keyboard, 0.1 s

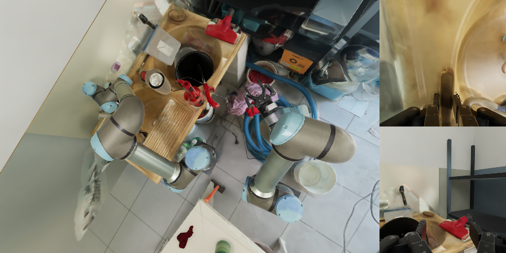R 88 980 332, -46 0 89, 89 0 46, 65. L -768 1181 354, -5 100 3, 75 6 -66, 21. Camera 1407, -22 97 13, 97 23 0

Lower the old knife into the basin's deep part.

R> x1 L> d4 r1 w6 x21
